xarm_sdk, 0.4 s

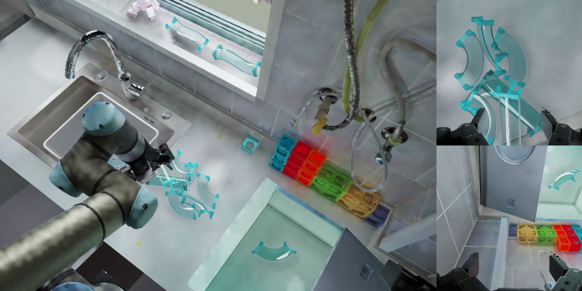R 377 -285 628, 48 -3 -87, 1 100 -3, 88. L 373 303 310, 15 -16 -98, -87 45 -20, 71. Camera 166 -47 1156, 39 27 -88, 56 -83 0
right.set_servo_cartesian([376.7, -285.4, 628.4, -177.8, 29.0, -179.2])
right.set_gripper_position(850)
left.set_servo_cartesian([372.7, 302.9, 309.8, -168.2, -4.0, -118.1])
left.set_gripper_position(690)

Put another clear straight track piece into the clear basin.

left.set_servo_cartesian([370.8, 281.4, 303.9, -168.0, -4.4, -115.1])
left.set_gripper_position(692)
